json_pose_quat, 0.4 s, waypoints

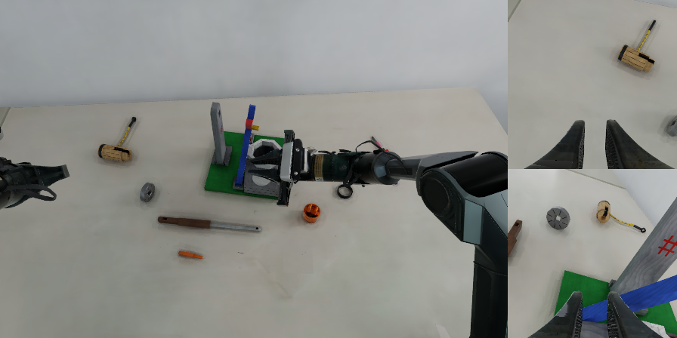R 419 1 105, 27 92 -29, 93 -17 34, 20. L 325 392 235, 64 20 -74, 27 -96 -3, 17. Camera -2 27 714, 56 -3 -83, -5 -100 0
{"right": {"position": [0.419, 0.001, 0.105], "rotation": [0.266, -0.547, -0.589, -0.532], "gripper": 0.020}, "left": {"position": [0.325, 0.392, 0.235], "rotation": [0.062, -0.924, -0.122, -0.357], "gripper": 0.017}}

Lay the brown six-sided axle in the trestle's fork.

{"right": {"position": [0.319, 0.049, 0.046], "rotation": [0.293, -0.619, -0.584, -0.435]}, "left": {"rotation": [0.062, -0.924, -0.122, -0.356]}}
